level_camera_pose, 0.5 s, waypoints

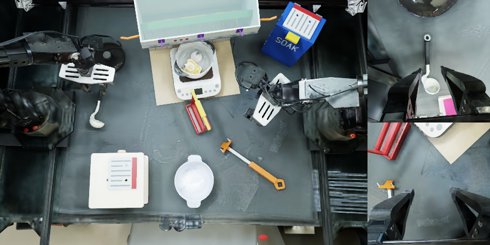R 208 778 205, -33 94 11, 56 10 82, 63. L -271 809 262, -2 99 -13, 100 0 -9, 33. Camera 870, 0 98 20, 100 0 0
R552694301467594511556510582063 L432702316498599487600500491033

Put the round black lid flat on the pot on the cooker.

L432701321487599503578512438044
